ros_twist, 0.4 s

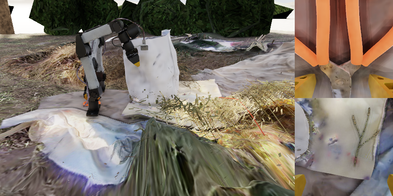R 270 -300 319, 47 -2 -88, 0 -100 2, 94. L -36 10 10, 0 1 -100, -100 -3 0, 61. Camera 210 -1986 628, 7 95 -29, 100 -7 1

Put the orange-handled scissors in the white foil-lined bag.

right_twist: {linear: {x: 0.000, y: 0.000, z: 0.000}, angular: {x: 0.00, y: 0.00, z: 0.00}}
right_gripper: {position: 0.094}
left_twist: {linear: {x: 0.001, y: -0.003, z: 0.019}, angular: {x: -0.02, y: 0.01, z: -0.03}}
left_gripper: {position: 0.018}
